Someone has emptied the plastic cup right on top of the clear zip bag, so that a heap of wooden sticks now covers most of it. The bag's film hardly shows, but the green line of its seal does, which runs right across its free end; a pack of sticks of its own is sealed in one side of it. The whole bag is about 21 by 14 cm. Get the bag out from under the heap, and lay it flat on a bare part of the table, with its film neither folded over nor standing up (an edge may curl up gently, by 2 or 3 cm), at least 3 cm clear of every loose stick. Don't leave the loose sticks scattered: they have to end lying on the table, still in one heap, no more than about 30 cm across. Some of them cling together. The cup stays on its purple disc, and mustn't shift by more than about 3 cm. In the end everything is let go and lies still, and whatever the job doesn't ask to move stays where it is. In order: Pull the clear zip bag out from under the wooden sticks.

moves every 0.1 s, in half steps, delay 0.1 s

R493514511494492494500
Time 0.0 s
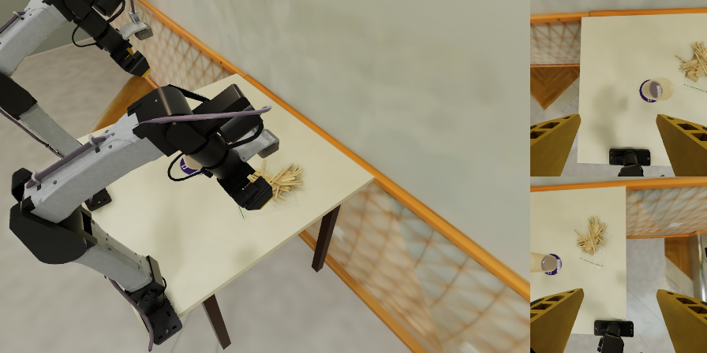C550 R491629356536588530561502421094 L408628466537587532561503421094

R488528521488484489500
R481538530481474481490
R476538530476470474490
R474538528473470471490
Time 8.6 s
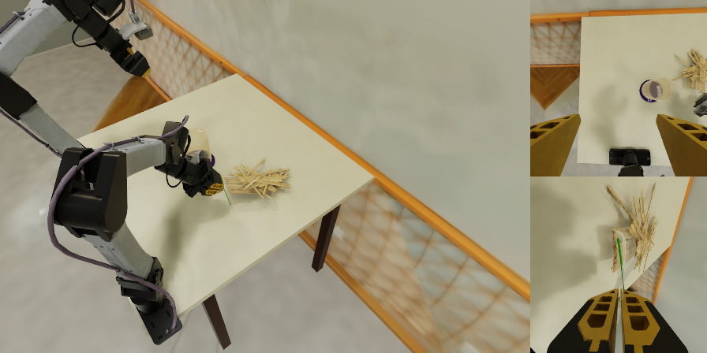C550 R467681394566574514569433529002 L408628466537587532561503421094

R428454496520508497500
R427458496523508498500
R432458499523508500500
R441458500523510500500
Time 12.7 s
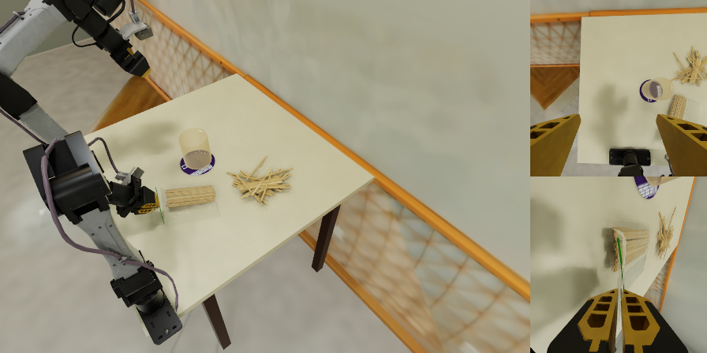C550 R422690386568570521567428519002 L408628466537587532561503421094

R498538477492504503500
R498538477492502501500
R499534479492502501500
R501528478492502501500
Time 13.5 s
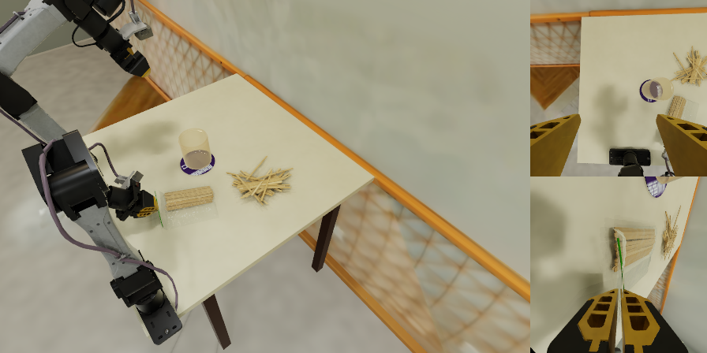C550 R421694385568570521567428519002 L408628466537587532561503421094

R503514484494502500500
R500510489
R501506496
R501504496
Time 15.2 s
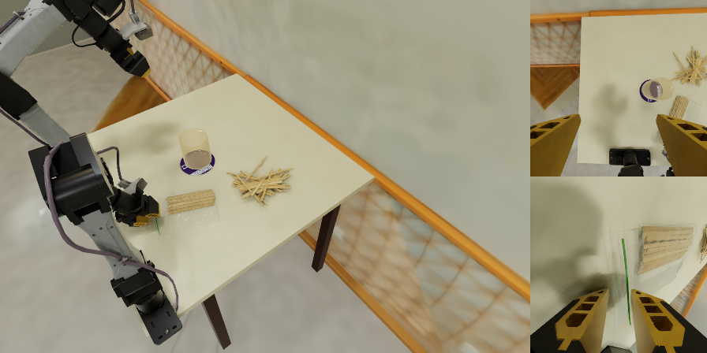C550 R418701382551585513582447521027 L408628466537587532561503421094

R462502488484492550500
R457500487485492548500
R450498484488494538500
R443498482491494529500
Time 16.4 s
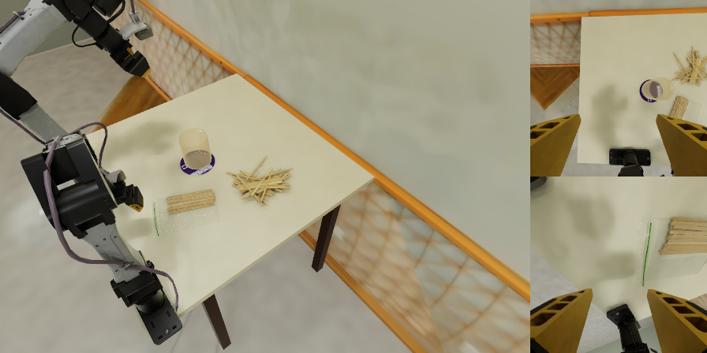C550 R403685376523597500593478528071 L408628466537587532561503421094

R488472508507500508500
R491476505506500506500
R492476507506500506500
R492476507506500506500
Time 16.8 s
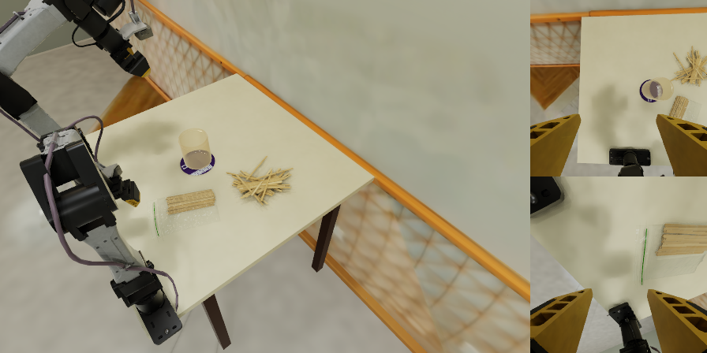C550 R402683376521598502594479527071 L408628466537587532561503421094

R492478507506500506500
R493484505504500505500
R496492501
hold
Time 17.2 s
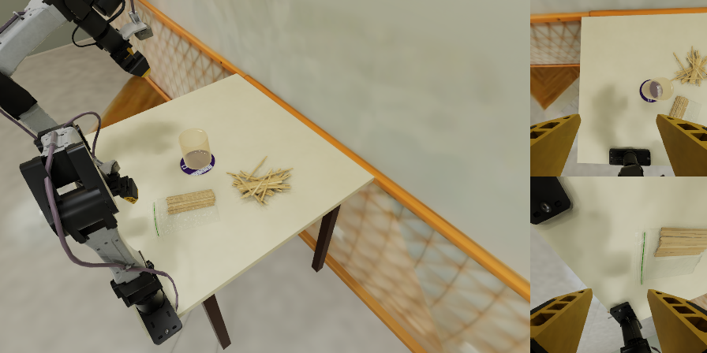C550 R401680377519598504594481527071 L408628466537587532561503421094

hold
hold
hold
hold
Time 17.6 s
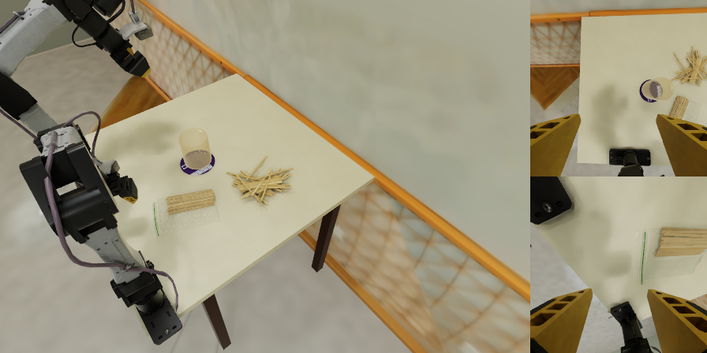C550 R401680377519598504594481527071 L408628466537587532561503421094

hold
hold
hold
hold
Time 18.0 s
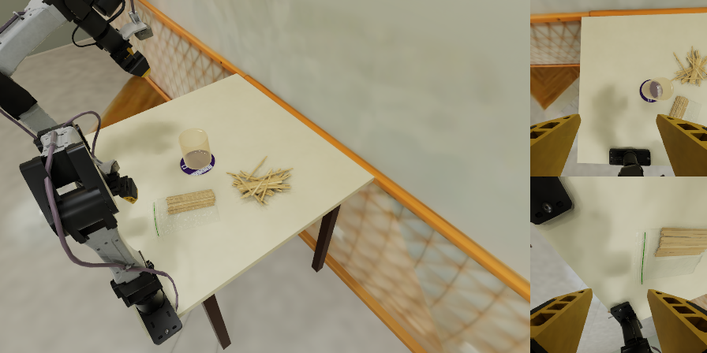C550 R401680377519598504594481527071 L408628466537587532561503421094

hold
hold
hold
hold
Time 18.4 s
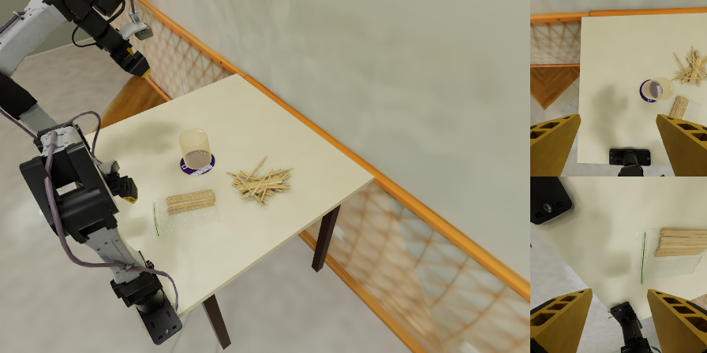C550 R401680377519598504594481527071 L408628466537587532561503421094

done
